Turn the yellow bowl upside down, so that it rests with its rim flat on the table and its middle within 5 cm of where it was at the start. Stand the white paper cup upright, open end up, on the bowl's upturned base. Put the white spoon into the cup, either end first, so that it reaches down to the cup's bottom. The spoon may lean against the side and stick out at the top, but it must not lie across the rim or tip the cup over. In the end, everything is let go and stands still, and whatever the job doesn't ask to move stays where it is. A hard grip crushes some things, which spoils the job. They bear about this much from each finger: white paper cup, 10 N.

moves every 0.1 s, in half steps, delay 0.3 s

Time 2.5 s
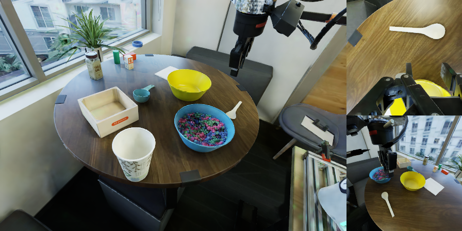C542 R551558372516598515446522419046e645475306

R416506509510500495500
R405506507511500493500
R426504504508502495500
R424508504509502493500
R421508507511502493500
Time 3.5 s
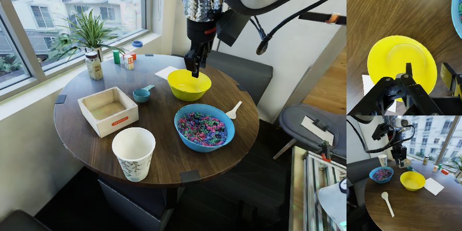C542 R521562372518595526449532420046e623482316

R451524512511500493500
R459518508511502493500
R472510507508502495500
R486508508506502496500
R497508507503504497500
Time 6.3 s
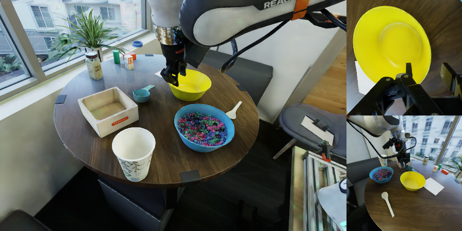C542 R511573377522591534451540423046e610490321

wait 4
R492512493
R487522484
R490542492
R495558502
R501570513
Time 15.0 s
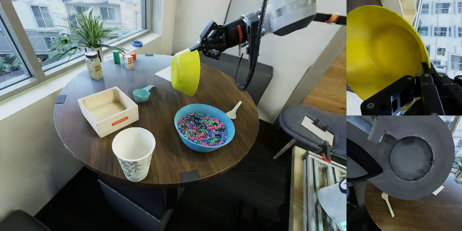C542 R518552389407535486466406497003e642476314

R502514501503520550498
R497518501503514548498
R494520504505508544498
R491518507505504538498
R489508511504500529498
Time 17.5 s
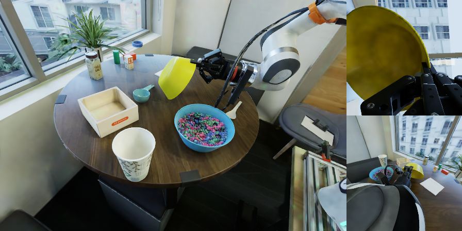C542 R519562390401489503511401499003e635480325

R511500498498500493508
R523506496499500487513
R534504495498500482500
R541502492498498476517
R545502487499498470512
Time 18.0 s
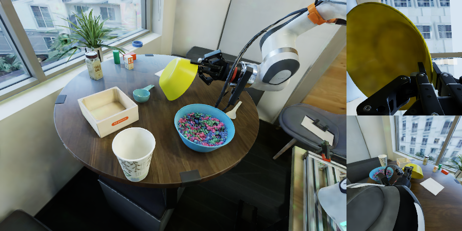C542 R519564391400492504508400500011e635480325

R548508486496498464523
R547506483495498466516
R542514484495500466529
R536520484495500466523
R526522482495500468530
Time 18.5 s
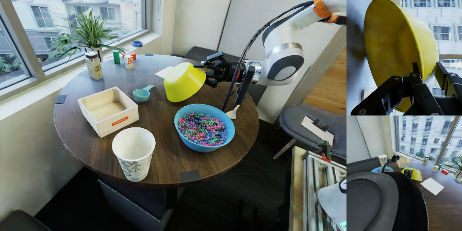C542 R524570392401510504490400499035e637479322

R517522483495500468522
R516524485496500471529
R515526488496500471520
R515524493497500473512
R516524497497500473500
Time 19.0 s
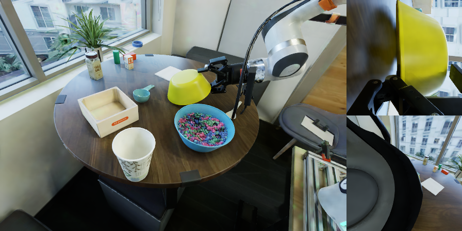C542 R529581390405531504469405500076e638478320

R517518500496500477500
R519514501495502479500
R525494503497502486500
R536486501498502489500
R552472498498502493500
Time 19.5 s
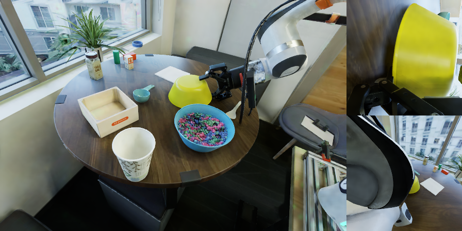C542 R532589389411546503454411501088e638478319

R565458497498504495500
R562434495
R552412492
R536418488
R526436486
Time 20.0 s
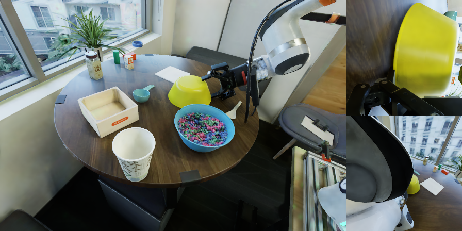C542 R537588390414551502449414501088e640477317

R523458485
R519472488
R519478490
R516476491
R514476492
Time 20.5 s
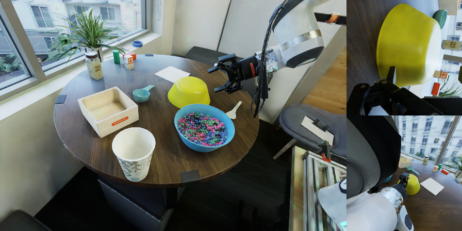C542 R540581390413550503450413501088e645476312

R509480493
R505488493
R500496496
R499502497
R497506501
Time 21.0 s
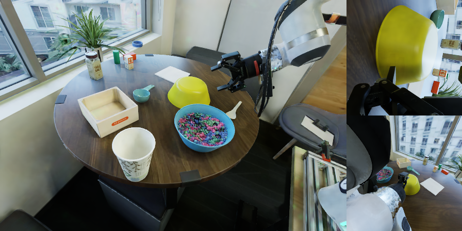C542 R542578389413550503450413502088e647475310

R497506503
R496504505
R496504505
R496504505
R496504505
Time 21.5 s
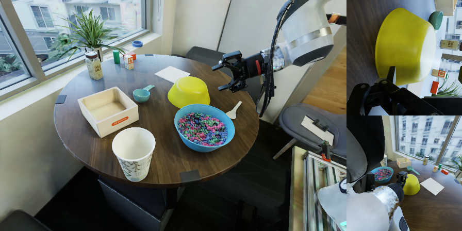C542 R542578388413550503450413502088e648475309

R496504505
R496504505
R496502505
R496500505
R496498505
R497498503
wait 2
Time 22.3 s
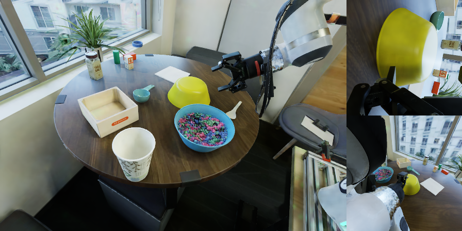C542 R542578389414550503450413503088e648475309

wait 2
R495480485491502497500
R487458472479506492500
R474448450466512489500
R466440430458516487500
R462446413458518487500
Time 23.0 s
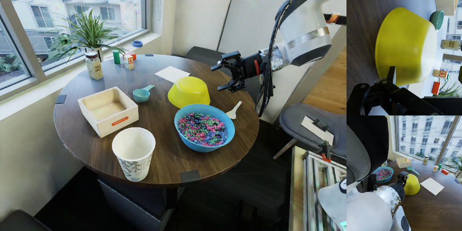C542 R541578388414552501448414506088e648475308

R462456407458518487500
R471468417466516489500
R473478417467516490500
R474484416466516489500
R473488411466514489500
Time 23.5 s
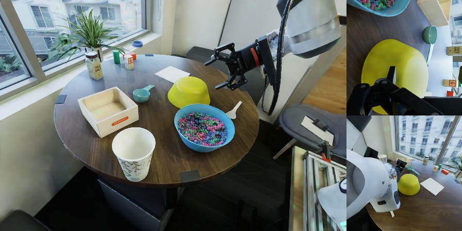C542 R532569375419558495443423530088e651475303

R470488408466514487500
R470488408468514488500
R468488407468514488500
R478490432476512491500
R478492434476512491500
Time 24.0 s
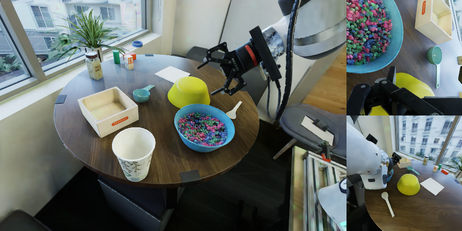C542 R524567360422561489442435549088e652475299

R473494430473514492500
R466494419469514491500
R472496436478510492500
R471500436476510491500
R465502434472512490500
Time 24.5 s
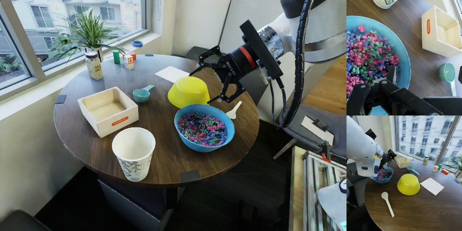C542 R518565346424563483442447562088e652475298

R458506424468514488500
R452510416464514487500
R449514415463516486500
R454514428464514487500
R457516437464514487500
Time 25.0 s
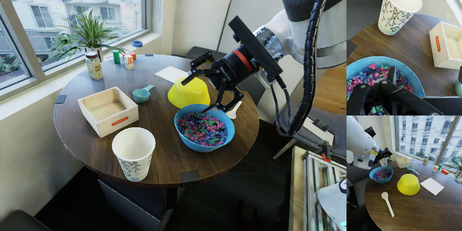C542 R511564333426564477444461573088e650475297

R462516447466514487500
R466514453470514489500
R470512459474512490500
R475512465475510493500
R478512473477510493500
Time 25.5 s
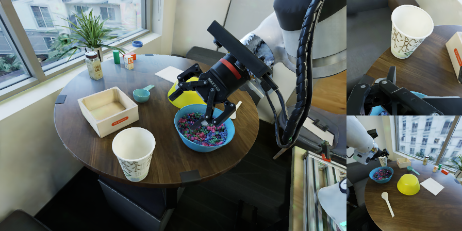C542 R504566321429564470447479582088e645475299

R481512478479510494500
R482512479479508494500
R483510477479508494500
R484508475479508494500
R486506475480508497500
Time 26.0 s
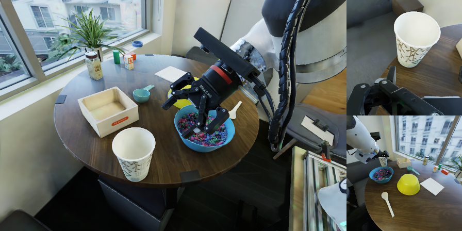C542 R501569317430564467450490586088e641476301

R489502479484506498500
R494500483485504499500
R497498486490502498500
R499498487490502498500
R499496487490502498500
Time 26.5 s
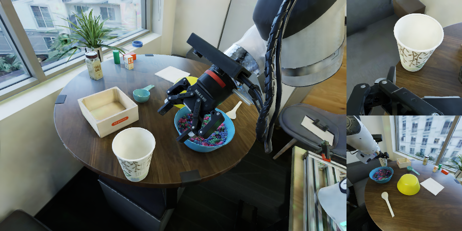C542 R499570315430563465453496588088e639476303

R499498487490502498500
R498498489492500499500
R499498491
hold
hold
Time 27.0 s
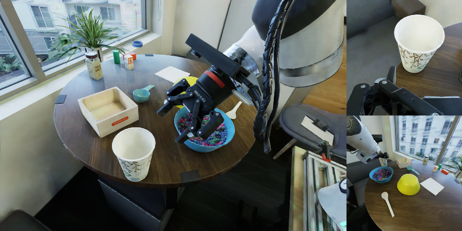C542 R498570314431562464453499588088e639476303

hold
hold
hold
hold
hold
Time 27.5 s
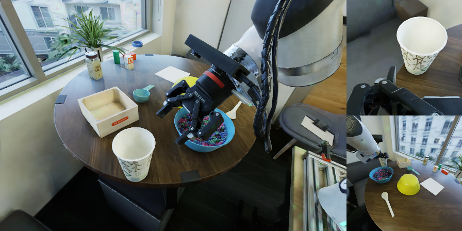C542 R498570313431562463453501588088e638476303

R481518489
R462538475
R462538477
R450550479
R441556480506502502500
R437556481507502503500
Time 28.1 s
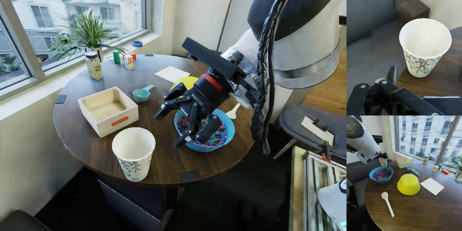C542 R496572310431561461453503588088e635477305

R437556479508502501500
R446550484508502501500
R453542489508502501500
R467528496507502503493
R478518501510502502493
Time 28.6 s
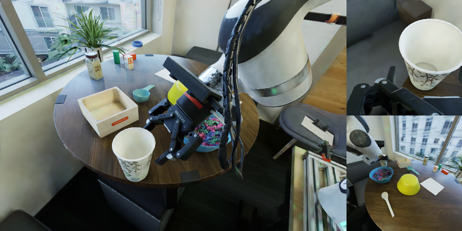C542 R487581305431561461453504588088e625480309

R488504504510500502495
R495496502510500502500
R499484504510500502500
R501476503511500500500
R504466501511500500500
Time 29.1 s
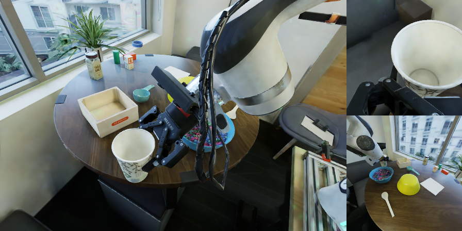C542 R483583304431560460453504588081e620482312

R508458501509500499500
R511448500507502498500
R513442500507502498500
R513456499507500498500
R514472497505500498500
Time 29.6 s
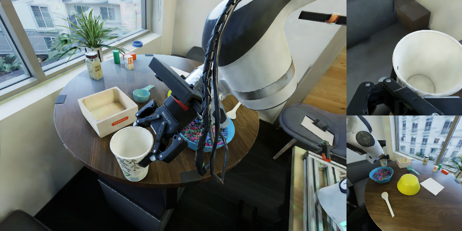C542 R481577305430560461453502588081e622482311

R517490496
R517500496504498495500
R518502498506498496500
R518502498506498496500
R516502497
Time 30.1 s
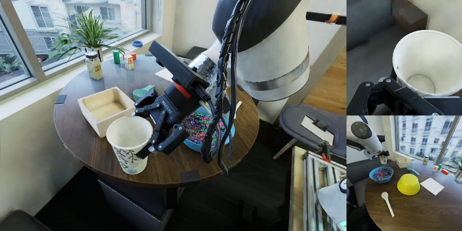C542 R481571305429560462454501589081e625480309

R515500499
R511498500
R507498503
hold
hold
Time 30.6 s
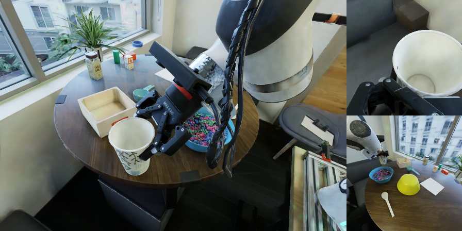C542 R482572304431562463453500588081e626480308

hold
R496502499
R496502499
R496502499
R496502499
R496502500
R496502500
R496502500
R496502500
R496502500
R496502500
R496502500
hold
R496500500
R496498500
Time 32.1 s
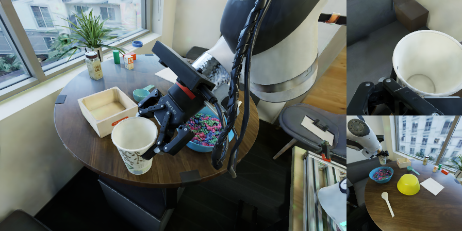C542 R483572305431562463453500588081e626480308

R496496500
R496496500
hold
hold
hold
hold
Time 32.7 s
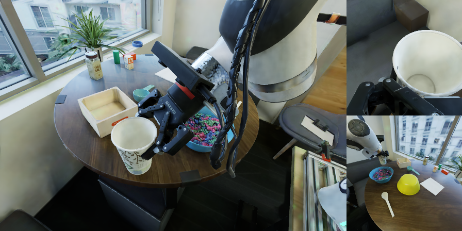C542 R483572305431562463453500588081e626480308

hold
R504478508
R507454515
R524432545497494501500
R542418571497490501500
R555426589496488500500
R559438593496488499500
R558454579496490499500
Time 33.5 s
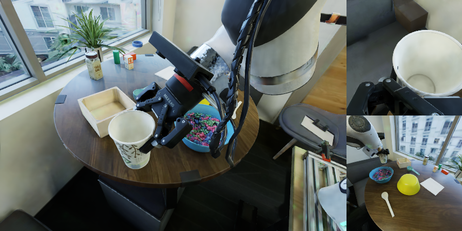C542 R483566309431562462451499587081e628479308

R558466573498490499500
R556470572498488499500
R554474572500488500500
R553474575499488502500
R552476577499488502500
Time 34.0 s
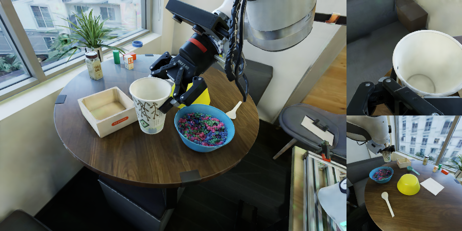C542 R491558326434562458446500584081e635477309

R551478575499488502500
R550480576499488502500
R550482576499486502500
R547486575499486504500
R543490578499486504500
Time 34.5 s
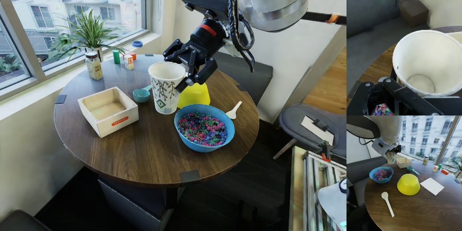C542 R499555342436563455443501582081e636477312

R542494582499486504500
R539496579499486502500
R538498580499486504500
R538500582499486504500
R536500580499486504500
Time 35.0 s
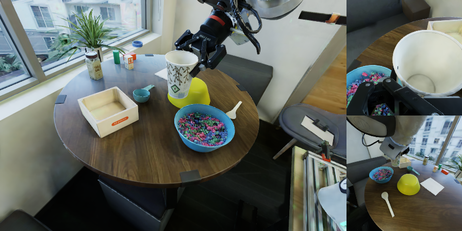C542 R508554358439563451438501579081e636478316

R538502582499486504500
R538504582499484504500
R538504580499484504500
R536514580499482504500
R534522575499482504500
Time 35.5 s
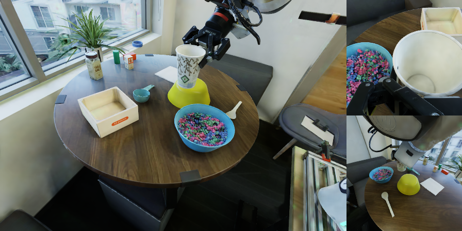C542 R516555374442563448434501575081e633480324

R529524566499482504500
R520520550499484504500
R510522529499486504500
R504522512499490504500
R504516501499492504500
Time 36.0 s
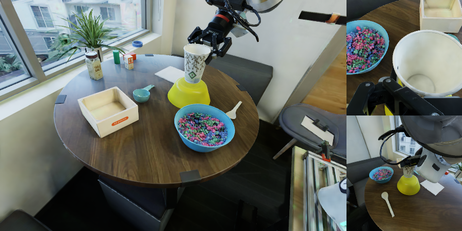C542 R522559387446563444429501570081e630484333

R505514498499494504500
R505512498500494504500
R505508498500494504500
R505510498500496504500
R505512498
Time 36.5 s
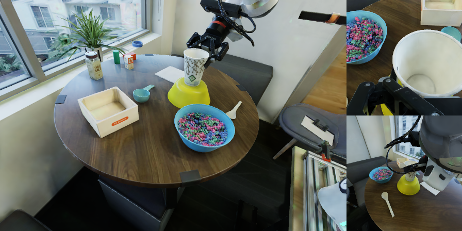C542 R522564389447562442427502569081e627487337

R505516498
R505518498
R504514500
R503508499
R503502499
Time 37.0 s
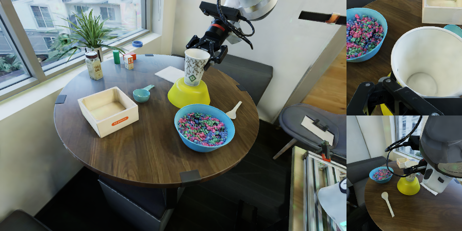C542 R522567389448562441427502568081e627488338

hold
hold
hold
hold
hold
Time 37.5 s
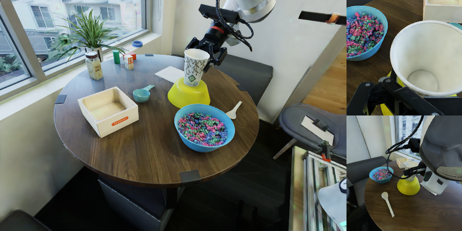C542 R522568389448562441426502567081e626488338

hold
hold
R501496496
R501496496
R501496496
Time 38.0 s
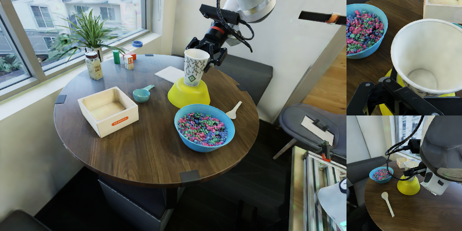C542 R523568389448562441426501567081e627488338

R501496498
hold
hold
hold
hold
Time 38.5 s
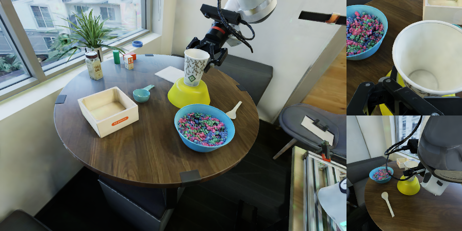C542 R523568389447561442426500567081e627488338

hold
R501498503500500500507
R502496505500500500507
R513484518500500500505
R524472528
R538454542
R549438552
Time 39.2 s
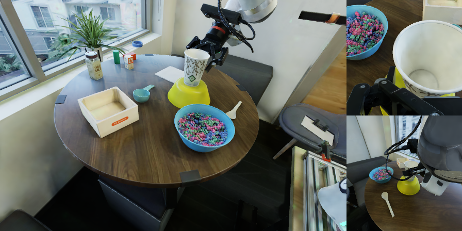C542 R523568389447562442426500568088e628487338

R566438546505494493500
R582448537509492486500
R568466519510492485500
R573482499517490477500
R580496485526490469500
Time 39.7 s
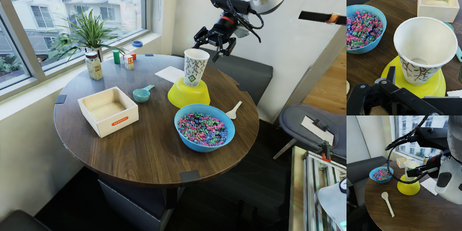C542 R532559398445563445428497569088e631486337

R592510470530492464500
R598518462533494463500
R580518464528498470500
R579526459529500473500
R583532460530500471500
